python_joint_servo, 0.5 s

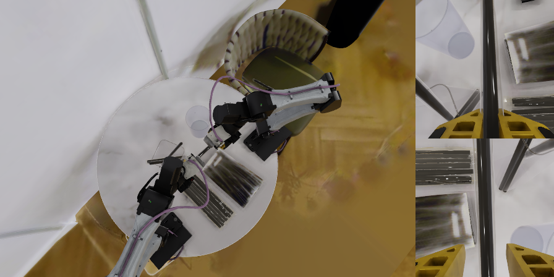R joints 58 51 51 -56 -12 -29, 93 -98 199, 11 57 -82, 99 -3 11, 34. L joints -66 60 54 -47 7 28, 97 45 207, 14 -60 -79, -98 5 -21, 9. Camera -45 82 1112, 18 -17 -97, -70 -71 0
right.servo_j([1.013, 0.887, 0.888, -0.984, -0.209, -0.499])
right.gripper.move(0.034)
left.servo_j([-1.157, 1.042, 0.945, -0.815, 0.117, 0.494])
left.gripper.move(0.009)

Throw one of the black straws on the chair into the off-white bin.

right.servo_j([0.638, 0.851, 1.049, -1.345, -0.312, -0.757])
right.gripper.move(0.056)
left.servo_j([-0.659, 0.855, 0.954, -1.155, 0.468, 0.883])
left.gripper.move(0.004)
